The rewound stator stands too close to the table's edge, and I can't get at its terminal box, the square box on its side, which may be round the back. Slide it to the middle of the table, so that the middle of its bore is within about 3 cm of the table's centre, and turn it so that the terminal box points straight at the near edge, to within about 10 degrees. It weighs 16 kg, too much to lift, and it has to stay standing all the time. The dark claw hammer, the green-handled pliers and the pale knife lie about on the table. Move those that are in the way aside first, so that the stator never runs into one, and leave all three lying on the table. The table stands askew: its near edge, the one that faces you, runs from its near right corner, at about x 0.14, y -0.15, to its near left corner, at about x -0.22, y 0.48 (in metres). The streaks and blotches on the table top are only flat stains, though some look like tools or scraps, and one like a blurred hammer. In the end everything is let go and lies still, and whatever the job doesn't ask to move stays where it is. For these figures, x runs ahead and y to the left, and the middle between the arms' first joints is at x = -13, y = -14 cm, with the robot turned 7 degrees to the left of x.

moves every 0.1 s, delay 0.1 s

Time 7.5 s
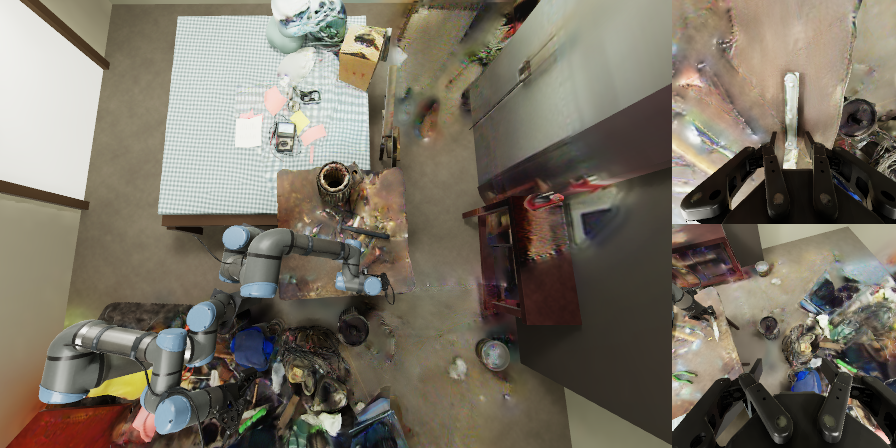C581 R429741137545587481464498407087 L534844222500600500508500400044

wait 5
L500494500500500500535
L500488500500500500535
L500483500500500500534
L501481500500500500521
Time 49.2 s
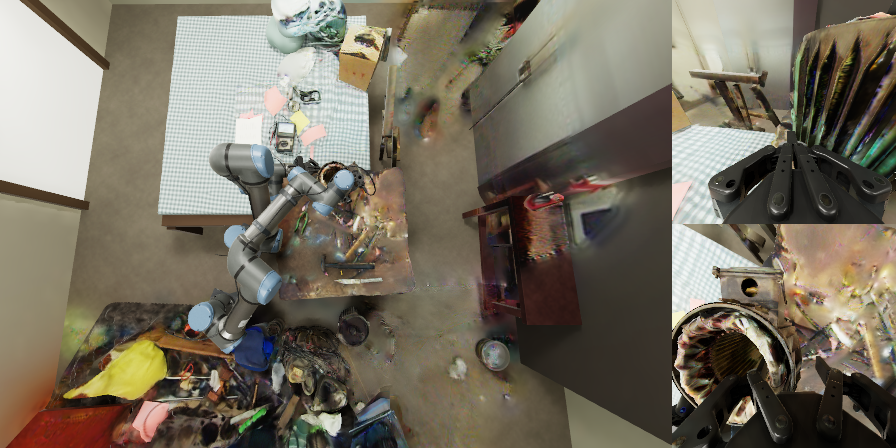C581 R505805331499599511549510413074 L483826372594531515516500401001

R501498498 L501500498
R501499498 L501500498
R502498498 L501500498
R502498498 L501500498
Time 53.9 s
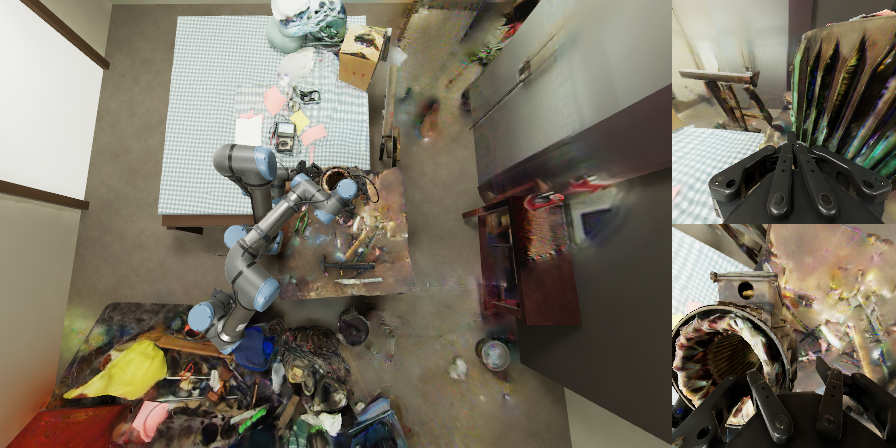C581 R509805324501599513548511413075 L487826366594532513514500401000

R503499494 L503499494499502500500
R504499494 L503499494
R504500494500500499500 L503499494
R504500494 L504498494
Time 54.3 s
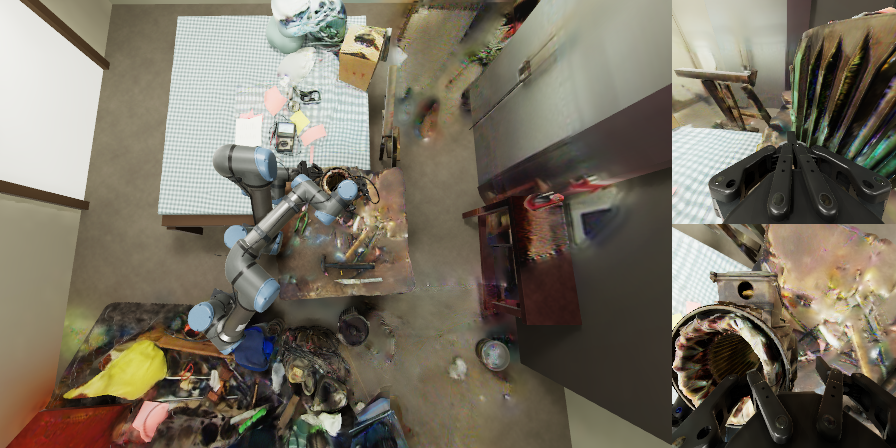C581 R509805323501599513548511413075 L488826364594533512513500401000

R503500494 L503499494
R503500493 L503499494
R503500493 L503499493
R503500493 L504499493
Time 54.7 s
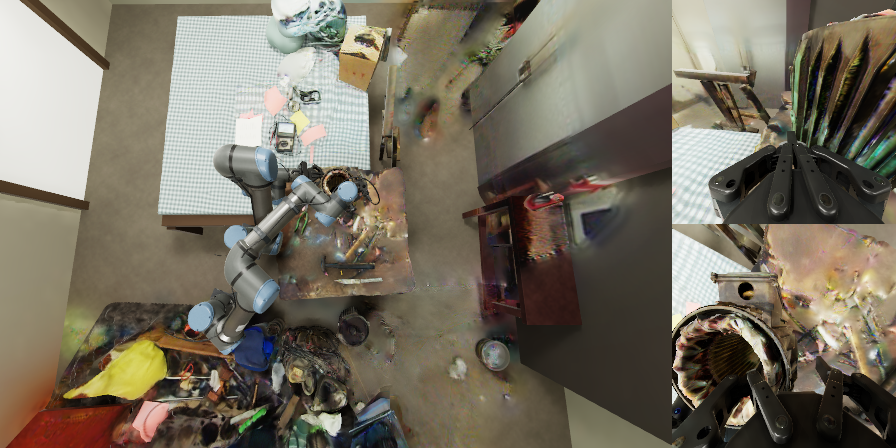C581 R510805322502599514549511413075 L488826364594532512513500401000

R503500493 L504500494
R503499494 L503500494500501500500
R503499494 L503500494
R503499494 L503499494
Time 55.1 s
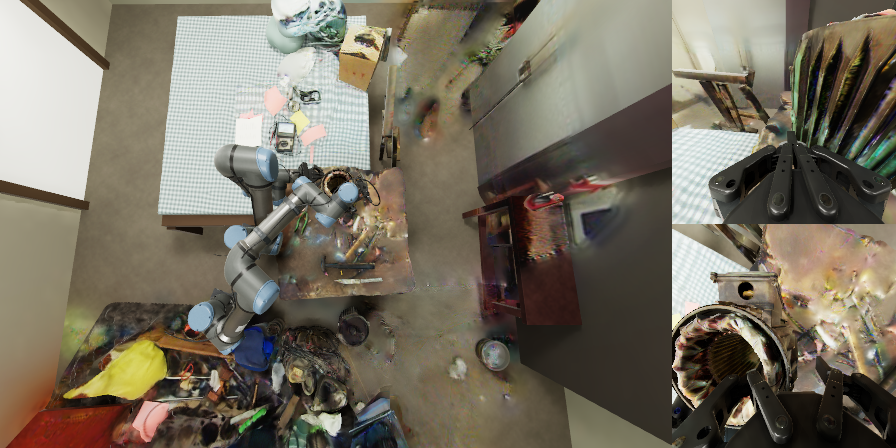C581 R511805321502599514549511413075 L489826362594533512512500401000

R504500494500500499500 L504499494
R504500494 L503499494500502500500
R503500494 L503499494
R503499494 L503499493
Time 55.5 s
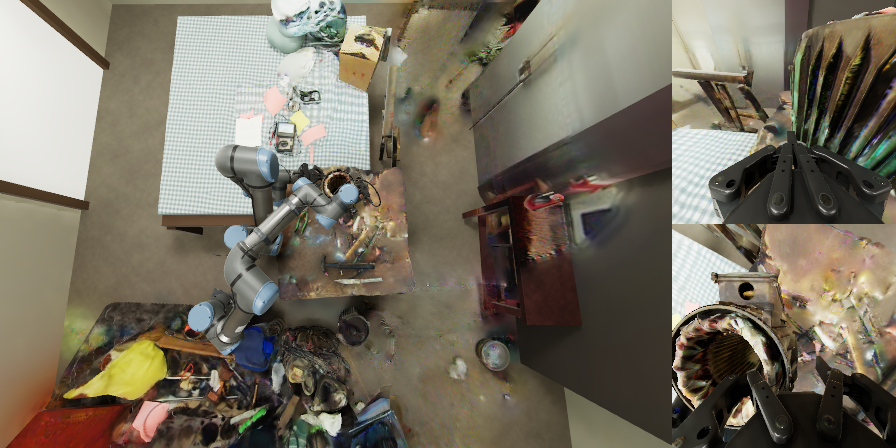C581 R511805320503599514549511414075 L489826361594533511512500401000

R503499494 L504498493
R503500494 L504498493
R503500494500501499500 L503499494
R503499494 L503499494
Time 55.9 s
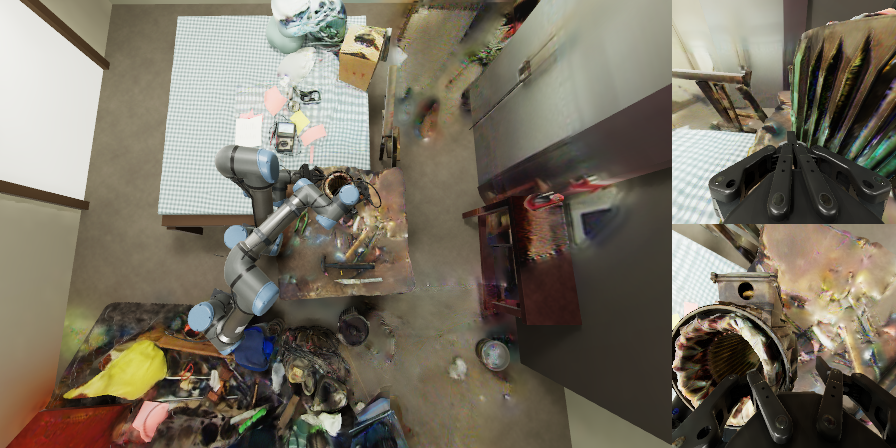C581 R512805319503599514549511414075 L490826360594533511511501401000

R503499494 L503499493
R504499494 L504499493
R500500500 L500500500
L500500500
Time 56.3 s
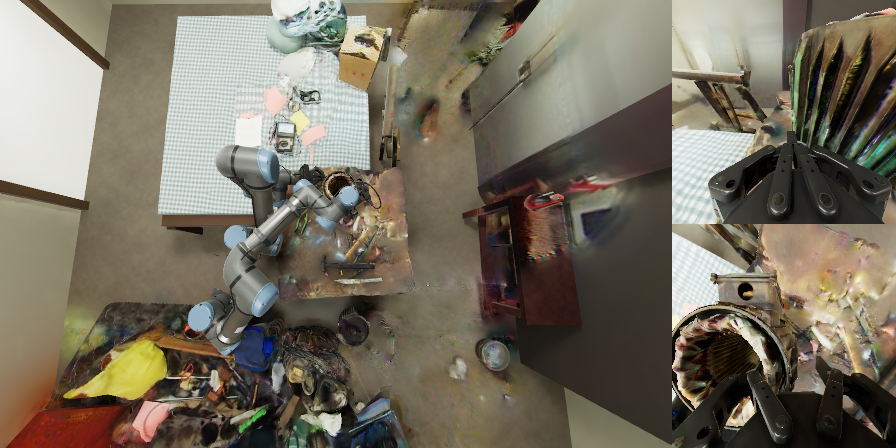C581 R512805318503599514549511413075 L490826360594533511511500401000

R497500505 L495500507
R497500505 L497499505
R498500504 L496499505
hold
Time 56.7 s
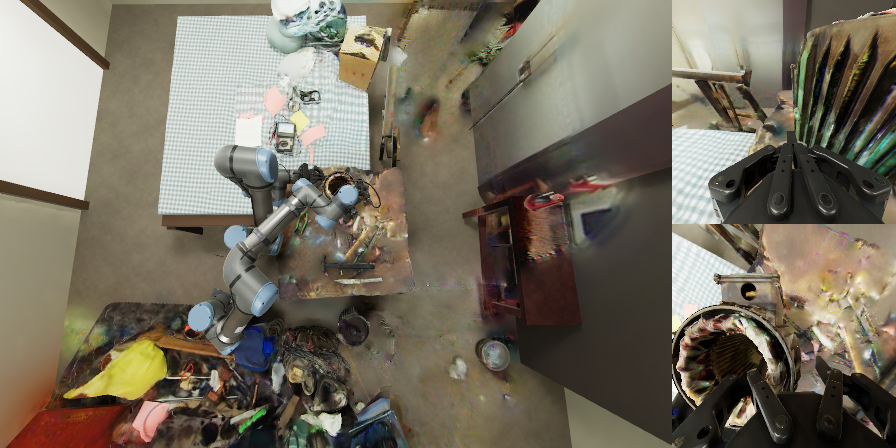C581 R512805319504599514548511413074 L489827361594533510511500401001

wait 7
R500500499 L502499499
R501500498 L503499497
R502500497 L505499495
R503499496 L505500494
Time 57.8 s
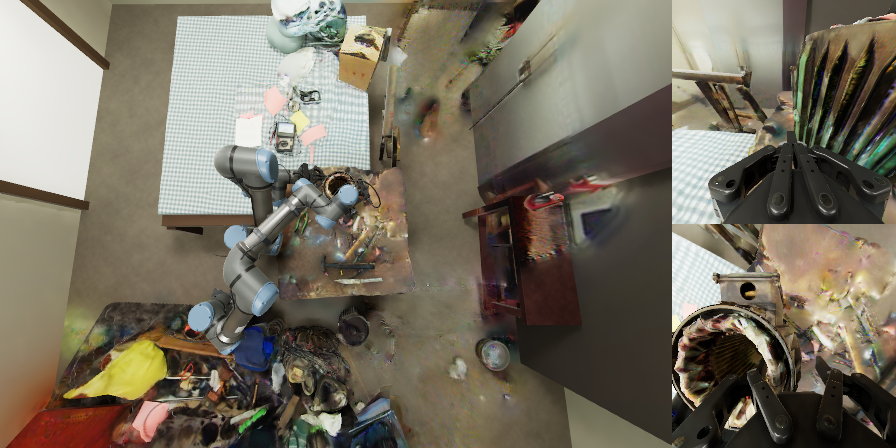C581 R512805319504599514548510413074 L490826361594533510511500401001

R503499495 L504501495
R503499495 L502502496
R503499495 L502502497
R504498495 L502502496
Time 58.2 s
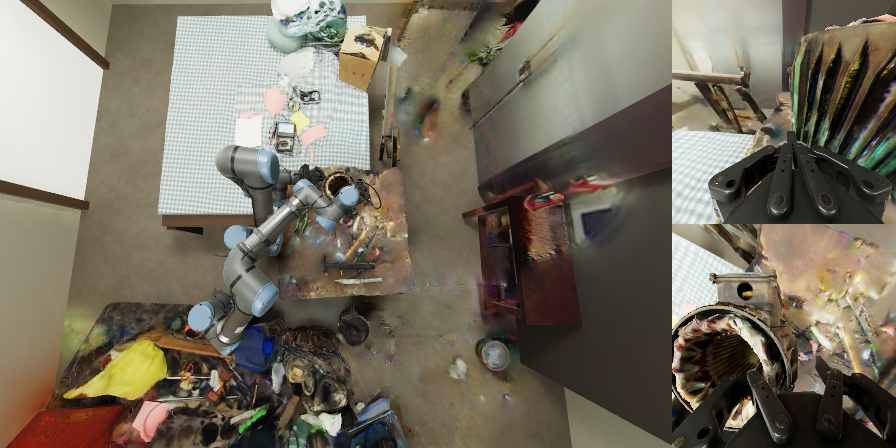C581 R512805318503599514548511413074 L490826359594533511511501401000

R505498494 L503501495
R505499492 L503501494
R505499492 L503501493499501501500
R505499492 L503501494
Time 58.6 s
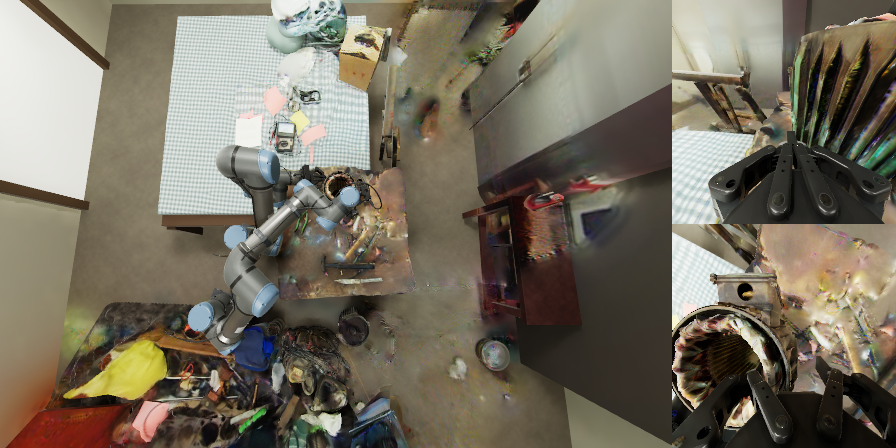C581 R513805318503599514549511413075 L491826359594533511511501401000

R505499492 L504501494
R505499492500500499500 L504501494
R505499492 L504501494
R504499492 L503501493
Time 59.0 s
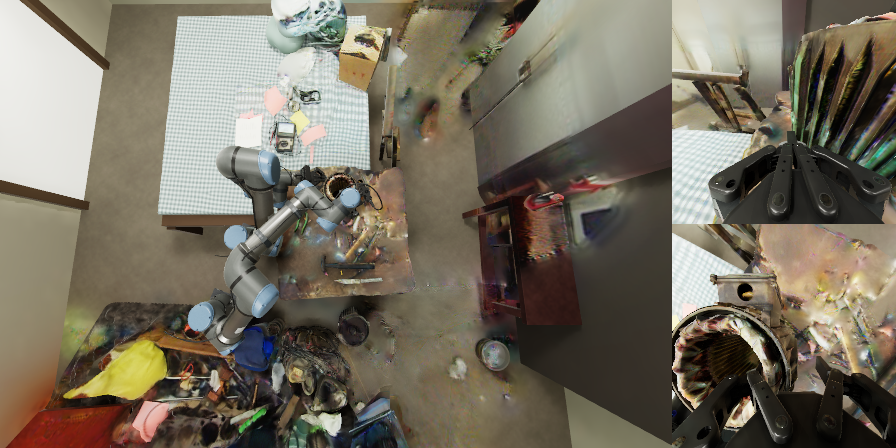C581 R513805317504599515549511414075 L491826358593534511511501401000

R504499491 L503501493
R504499492 L503501493500502500500
R504499492 L504501493
R504499492 L504501493
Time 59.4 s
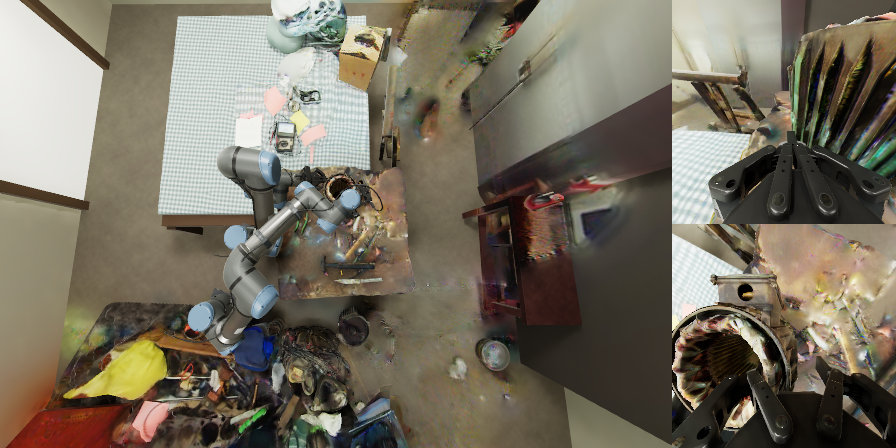C581 R514805316504599515549511414075 L492826357594534510511501401000

R505499492 L504500493
R504499492500500499500 L503501493
R504499492 L503501493
R504499492 L503501494
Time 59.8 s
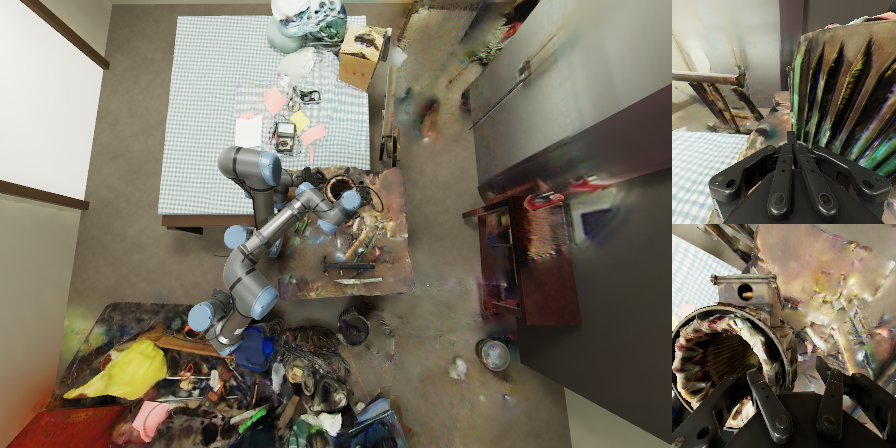C581 R515805315504599515549511414075 L492826356594534510510501401000

R504499492 L504501493
R504499492 L504501493499501501500
R504499492 L504502493
R504499492 L503501493
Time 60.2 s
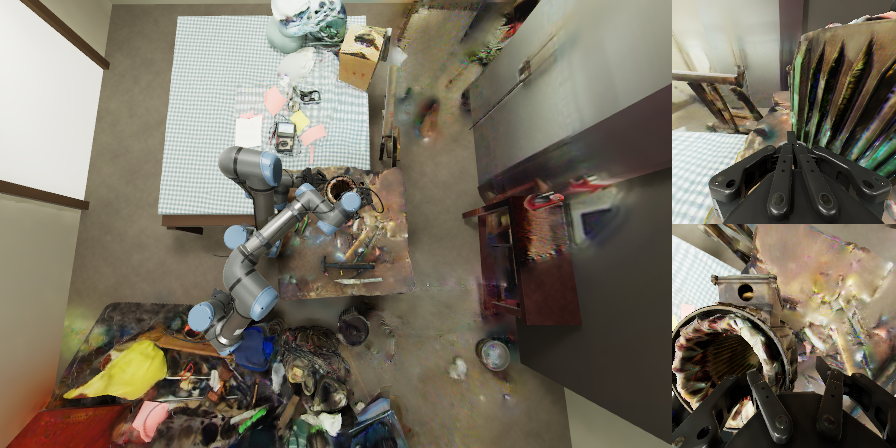C581 R515805314505599515549511414075 L493826355593534510510501401000

R504499492500501499500 L503501493
R504499492 L503501493
R504499492 L504501493499502500500
R504499492 L504501493
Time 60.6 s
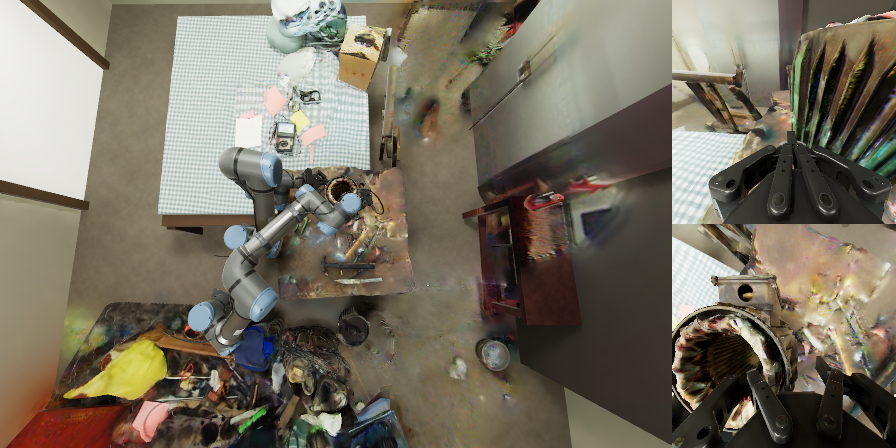C581 R516805313505599516549511414075 L494826354593535510510501401000

R504499492 L504501493
R504499492 L504500493
R504499493 L503500493
R504499493 L503501493
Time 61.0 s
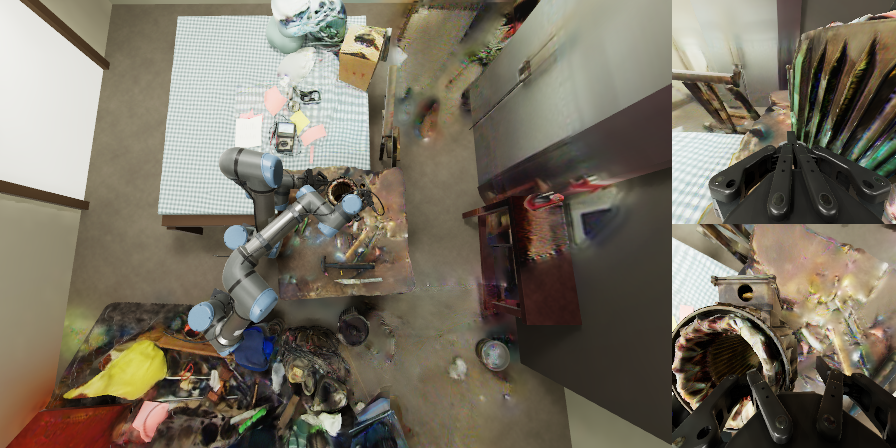C581 R516805312505599516549511414075 L494826353593535509509501400000

R504499492500500499500 L503501493
R504499492 L504501493
R504499492 L504501493
R504499492 L504501493500502500500
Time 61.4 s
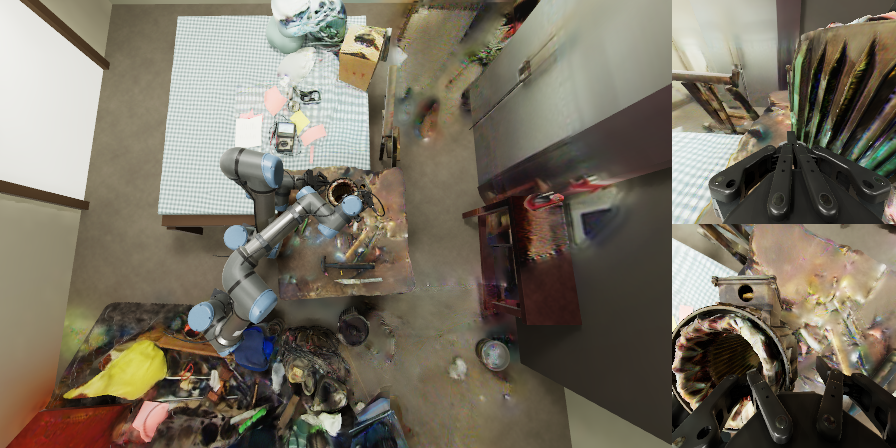C581 R517805311506599516549511414075 L495826352593535509509501400000

R500500500 L500500500500500500500
L500500500
R497500505 L498499502
R498500504
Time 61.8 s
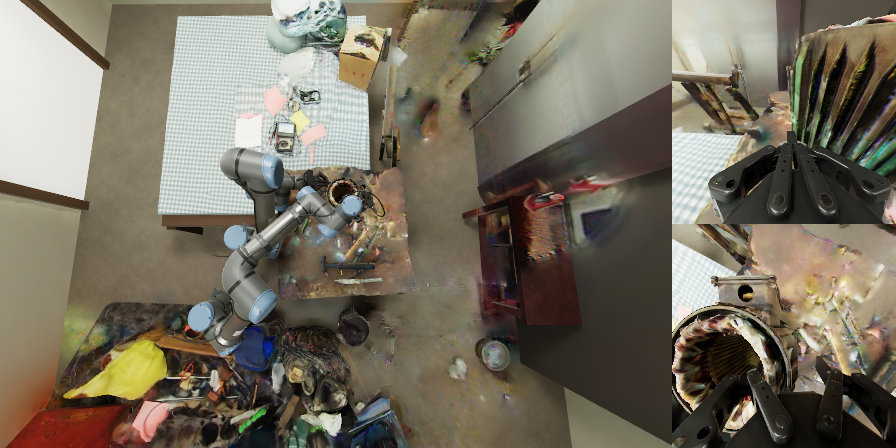C581 R517805310506599516549511414074 L495826352593535509509501400000

R498500503
hold
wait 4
R502497497 L501502498500502500500
R503496495 L502504497499503500500
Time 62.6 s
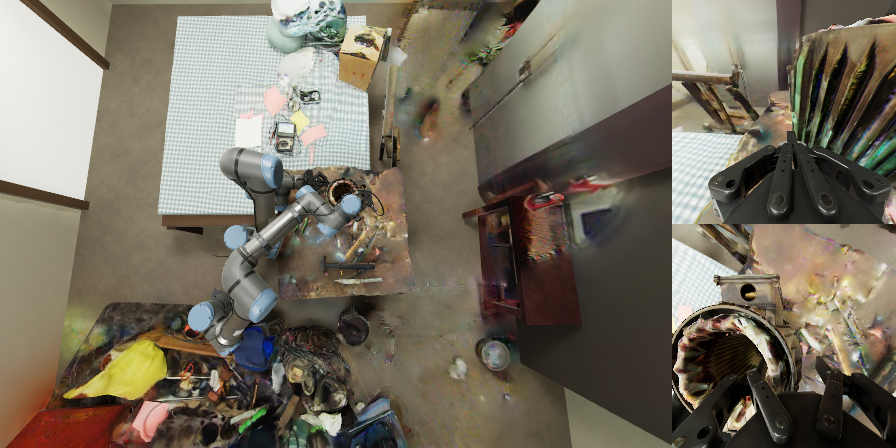C581 R516806311506599515549510414074 L495826352593535509509501400000

R504496494 L503503496
R504497495 L502501497
R503497495 L502500497
R504498494 L502500496
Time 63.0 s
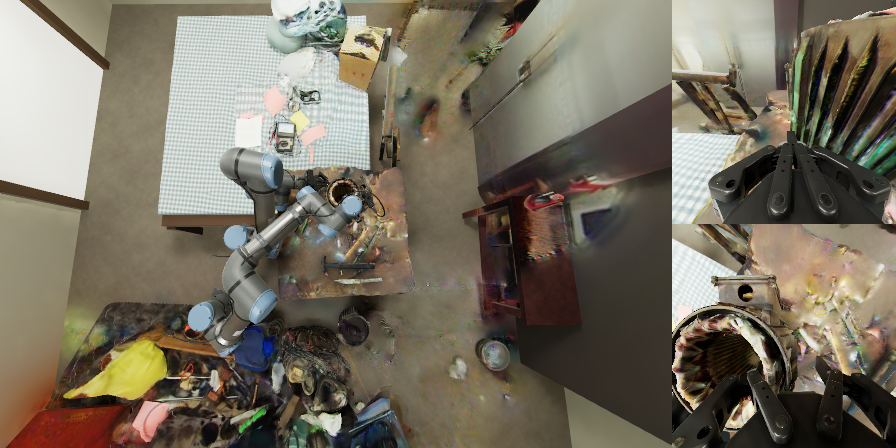C581 R517805310506599516549511414074 L495826351593535507507500400000

R505498493 L502500495
R505498492500500499500 L503500494
R500500500500500500500 L500500500
R500500500
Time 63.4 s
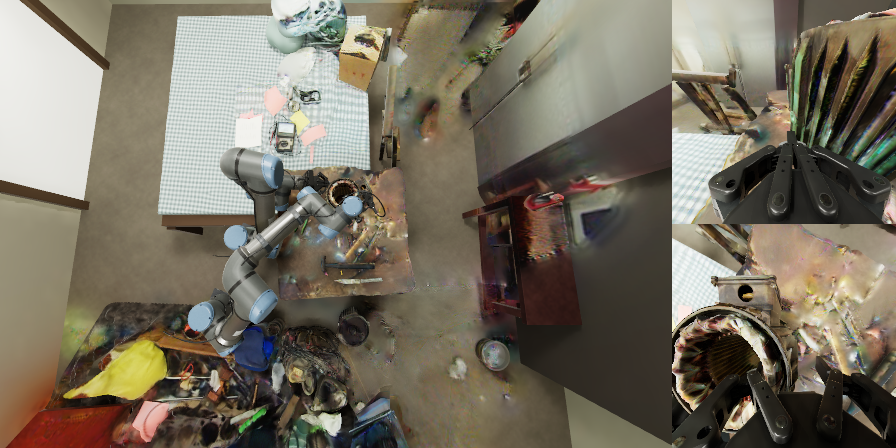C581 R518805310506599516550511414075 L495826351593535507507500400000

R497500506 L497500505
R497502505 L498499505
R498501504 L498499504
hold
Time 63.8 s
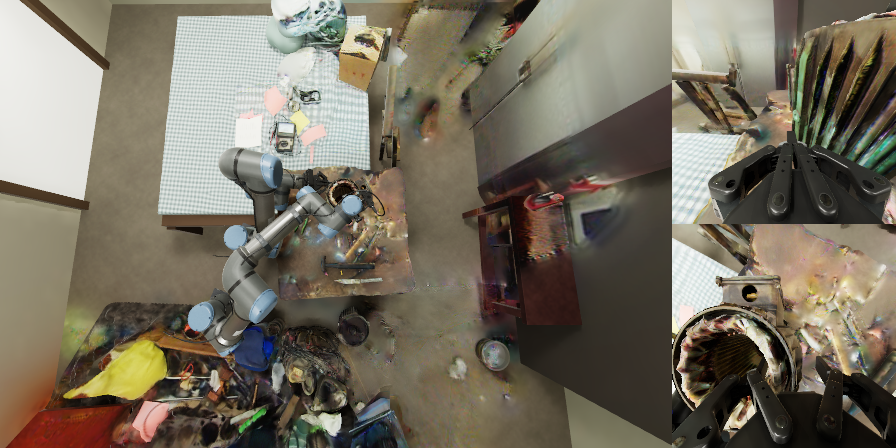C581 R517805311506599516549511414074 L495826352593535506506500400000

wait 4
R501499497500500499500 L502500497
R502498494500501499500 L504500494
R503497493 L504501493
R503496494 L503502495
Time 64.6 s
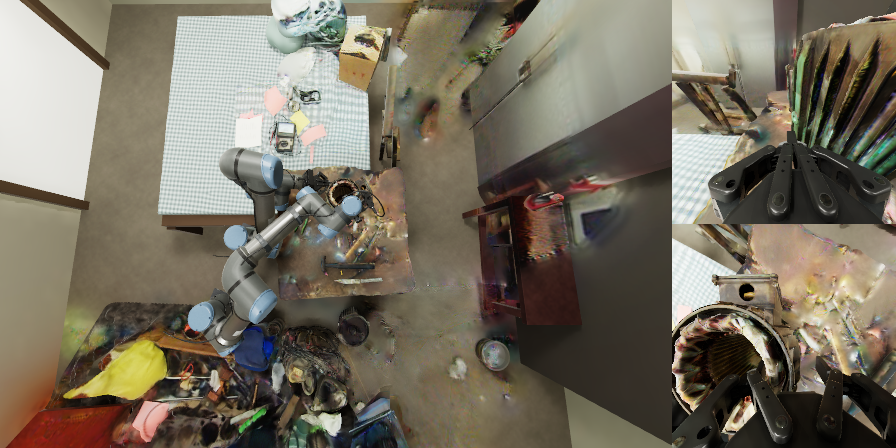C581 R517806310506599515549510414074 L495826351594535506507500400000

R503497496 L501502497
R503497495 L502501496
R504497494 L502501495
R500500500 L500500500
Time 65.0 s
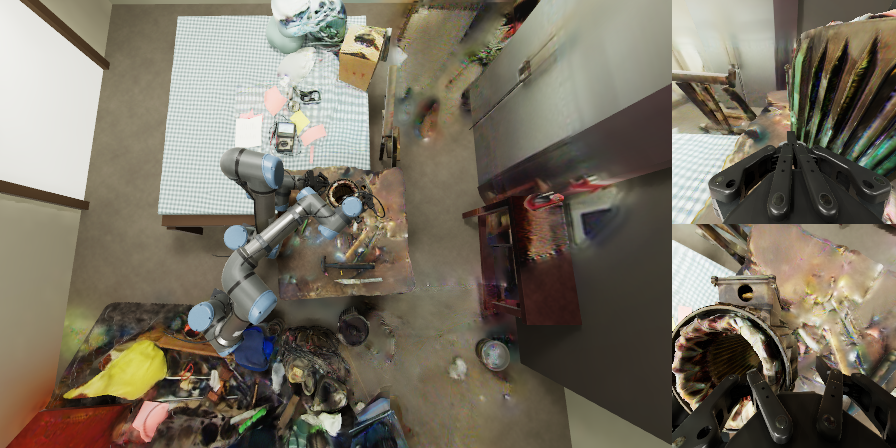C581 R517806310506599516549511413075 L495826351593535507507500400000

R500500500 L500500500500500500500
R497500505 L498500505
R497499504 L498500505
R498499503 L498501503
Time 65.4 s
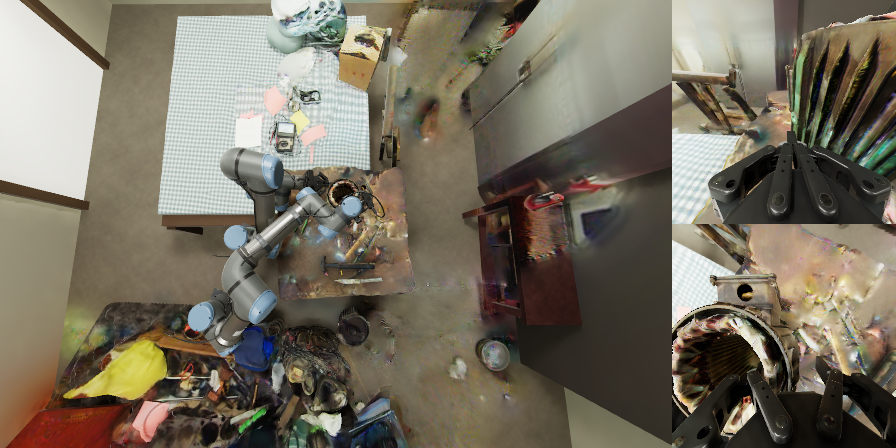C581 R517806310507599516549510413074 L495826351593535507507500400000

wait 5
R501497499 L501500499
R501495498 L502500497
R502494497 L502501496
R502493497 L502502495499501500500
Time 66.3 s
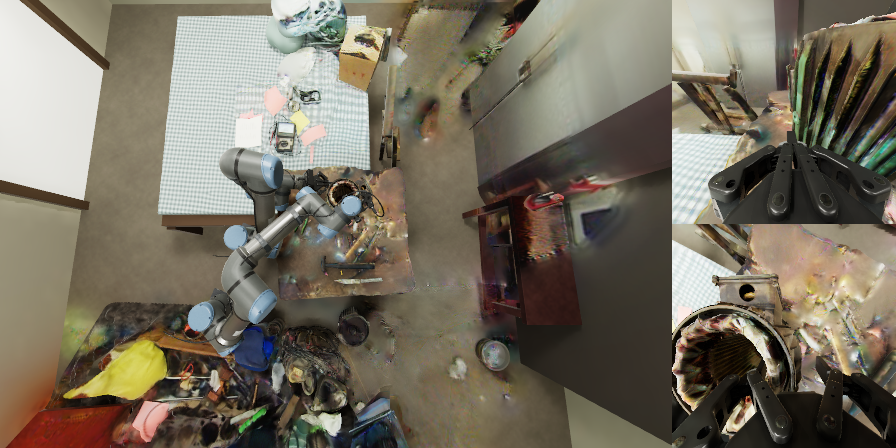C581 R517806310507599516549510413074 L495826351593535507507501400000

R503495496 L502502496
R503497495 L502501496
R503499495 L502500497
R503499495 L502500496
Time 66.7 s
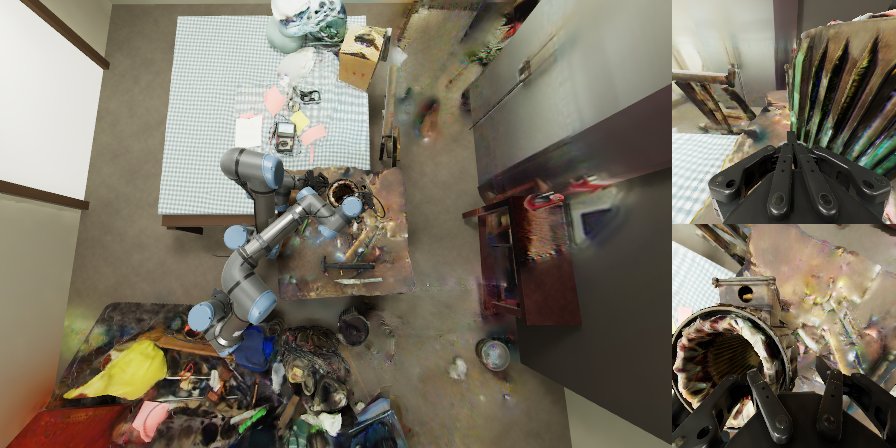C581 R518805309507599516549511413074 L495826350593535506507500400000

R503499494 L502500495
R504499493 L503500494
R504499493 L503500494
R504499493 L503501494
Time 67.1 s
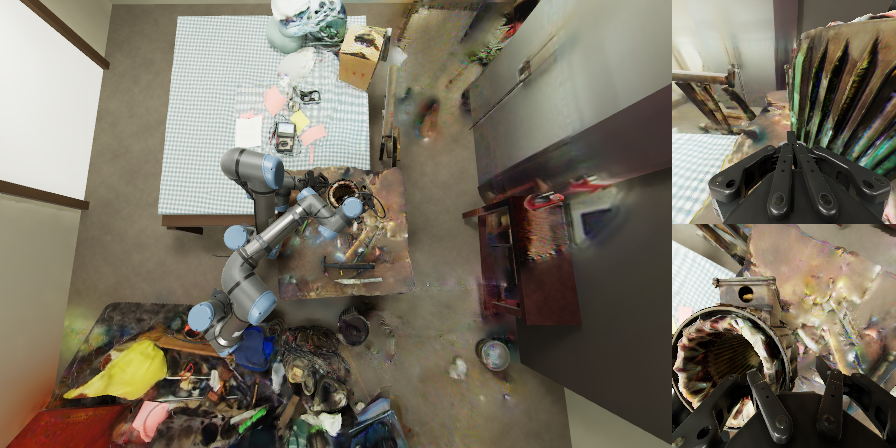C581 R518805309507598516549511414075 L496826350593535507507500400000

R504499493 L503501494
R504499492 L503501493
R504499492 L503501493500502500500
R504499492 L503501493
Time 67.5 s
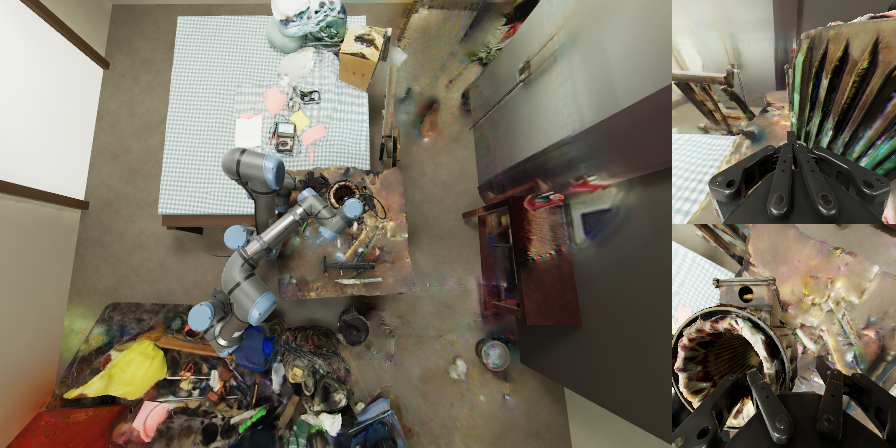C581 R519805308507598516549511414075 L496826349593535507507500400000

R504500493 L503500494
R504500493500500499500 L503499494
R504500493 L503500494
R504500492 L503500493
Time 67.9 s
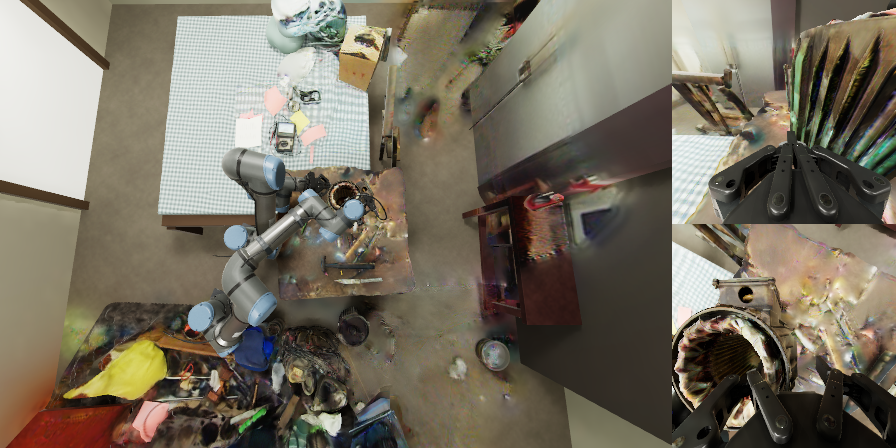C581 R519804307507598517549511414075 L497826348593535506506501400000

R504500492 L503500493
R504500492 L503500493
R504500493 L503501494
R504500493 L504501494499501501500
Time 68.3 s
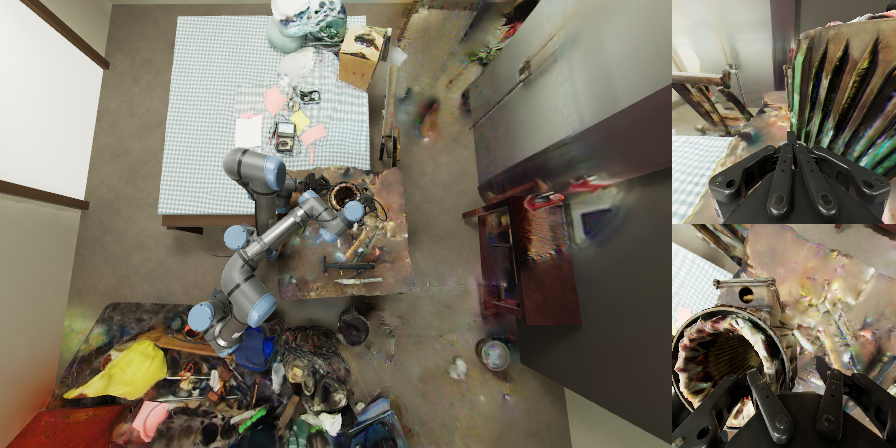C581 R520804306507598517550511414075 L497826347593535506506501400000

R504500493 L503501494
R504500493 L503500493
R503500493500500499500 L503500493
R504501492 L504500493
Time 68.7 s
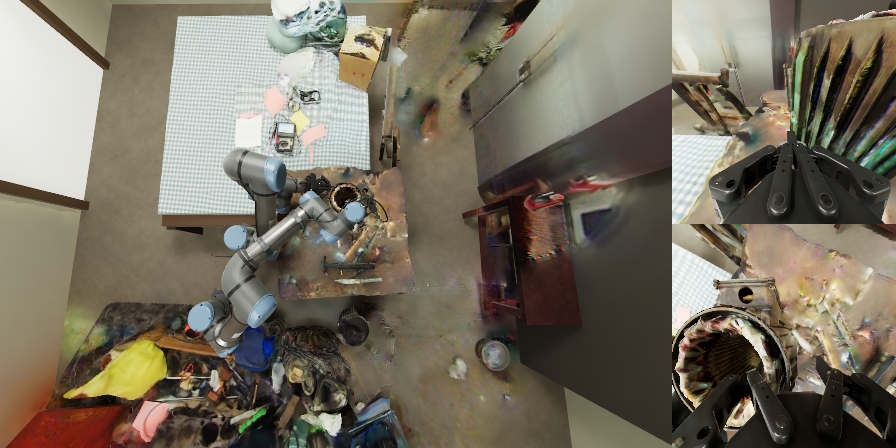C581 R520804305508598517550511414075 L498826346593536506506500400000

R503501492 L504500493500502500500
R503501493 L503500494
R503501493 L503500494
R503501493 L503500494
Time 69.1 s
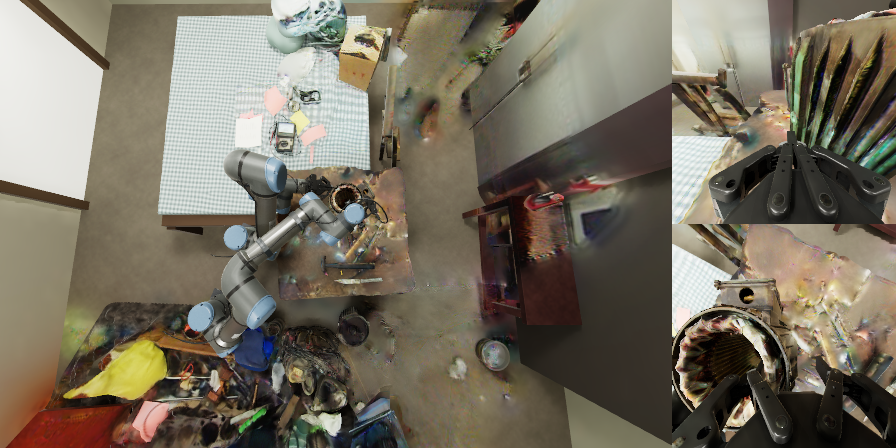C581 R521804304508598517550511414075 L498826345593536505505501400000

R504501492 L504500493
R504501493 L503500493
R504501493500501499500 L503500493
R503501493 L503500493
